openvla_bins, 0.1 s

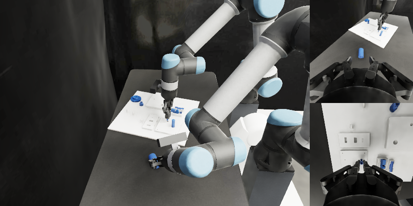R 64 55 1219, -1 84 54, 32 -51 80, 11. L 30 201 891, -27 18 95, 93 -20 30, 59. Camera 771, 0 -84 -55

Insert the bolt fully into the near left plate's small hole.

128 128 128 128 128 128 0 128 128 128 128 128 128 179
